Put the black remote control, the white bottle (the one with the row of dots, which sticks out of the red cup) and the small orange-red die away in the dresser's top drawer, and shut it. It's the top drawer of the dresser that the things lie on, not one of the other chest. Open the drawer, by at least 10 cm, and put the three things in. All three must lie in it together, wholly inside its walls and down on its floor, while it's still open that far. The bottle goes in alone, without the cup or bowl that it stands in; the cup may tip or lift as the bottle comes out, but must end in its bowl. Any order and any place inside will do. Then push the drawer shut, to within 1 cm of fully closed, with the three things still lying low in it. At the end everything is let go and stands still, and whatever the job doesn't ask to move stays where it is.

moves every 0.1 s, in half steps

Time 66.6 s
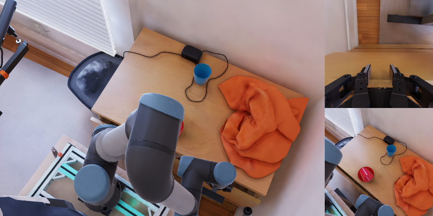C568 R547848302502600502411501545035

R509502522
R510502525
R508502520503500499500
R503498508
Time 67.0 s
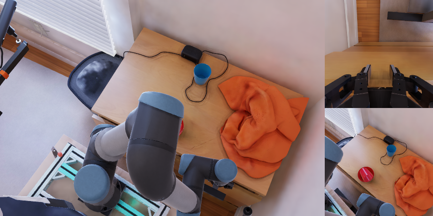C568 R549848306503600504411501545035

R498492499
R490470484494500504540
R483450474486500506540
R479422465479500512540
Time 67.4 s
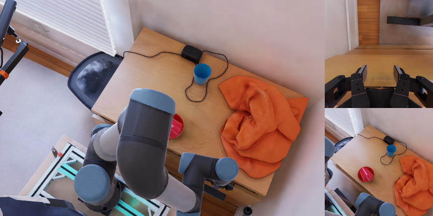C568 R548844303501600500411501545049

R480408464477500511536
R487410472480500510523
R491422478483500507510
R497456492491500505500
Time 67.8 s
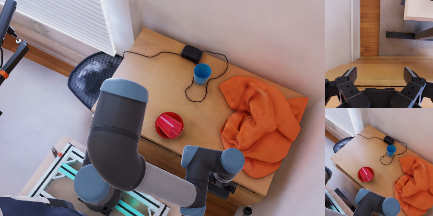C568 R544827297494599487411500545085

R499480497
hold
hold
hold
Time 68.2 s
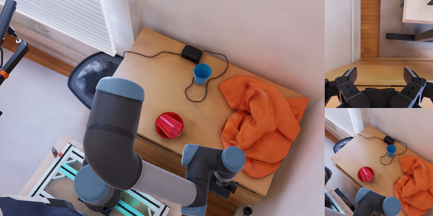C568 R544826297493599486411500545085

hold
hold
hold
hold
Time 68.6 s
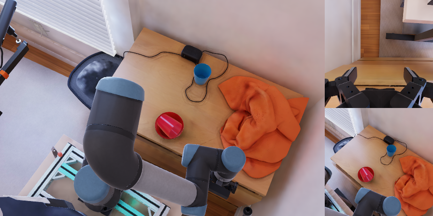C568 R544826297493599486411500545085

hold
hold
hold
hold
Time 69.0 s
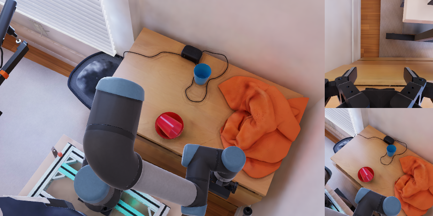C568 R544826297493599486411500545085

done
